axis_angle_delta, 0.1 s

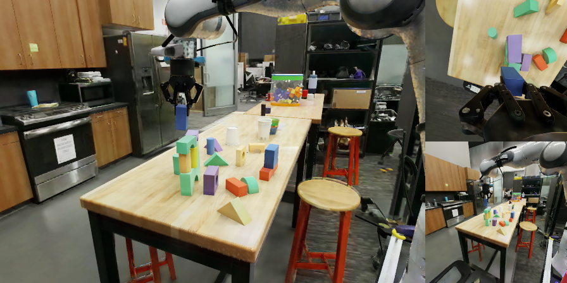R 676 19 270, 5 1 -100, -85 -53 -5, 34. Camera 88 580 424, 61 -74 -30, -77 -63 -1

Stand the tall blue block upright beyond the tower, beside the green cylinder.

position: 4.0 0.9 -0.9; rotation: -0.29 -0.71 0.64 1.6; gripper: 0.0
